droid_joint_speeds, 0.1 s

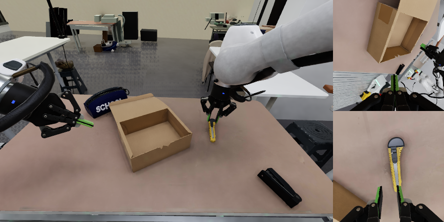R joints 6 2 17 -127 0 130 40, 488 -198 89, 0 1 -100, -26 -97 -1, 30. L joints -23 -53 15 -170 -49 132 -24, 317 219 203, 19 -76 -62, 64 -38 66, 0. Camera 28 15 484, 78 -3 -62, 0 -100 4

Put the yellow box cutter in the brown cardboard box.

[-0.01, 0.31, -0.03, -0.10, -0.22, 0.38, -0.10, 0.37, 0.00, 0.00, 0.00, 0.00, 0.00, 0.00, 0.00, 1.00]
